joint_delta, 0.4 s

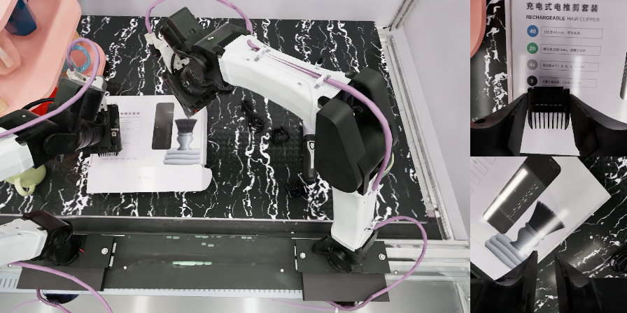R joints 46 112 97 -45 -5 2, 303 40 151, 28 43 -86, 74 -67 -10, 17. L joints -25 62 37 -32 -19 -25, 240 236 101, 61 6 -79, 9 -100 -2, 46. Camera -103 -67 724, 45 0 -90, 2 -100 1

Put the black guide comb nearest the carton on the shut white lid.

R440574565484569597520 L503523454608499521454
